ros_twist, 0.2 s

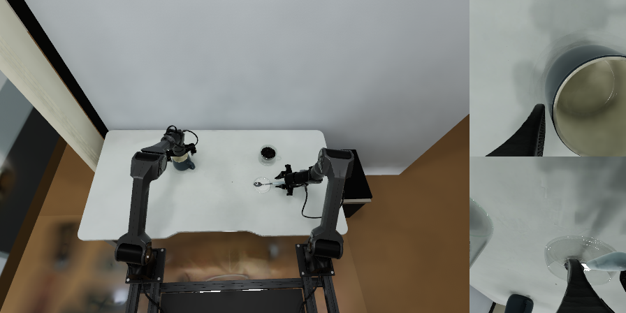R 368 -239 52, 24 55 -80, -96 3 -27, 35. L 510 234 87, 20 6 -98, 33 -94 1, 100. Camera -189 4 1154, 54 -3 -84, -4 -100 1

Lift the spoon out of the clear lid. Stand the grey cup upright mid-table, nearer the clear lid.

right_twist: {linear: {x: 0.000, y: 0.002, z: -0.009}, angular: {x: 0.00, y: 0.00, z: 0.00}}
right_gripper: {position: 0.035}
left_twist: {linear: {x: 0.003, y: 0.002, z: -0.025}, angular: {x: 0.00, y: 0.00, z: 0.00}}
left_gripper: {position: 0.100}
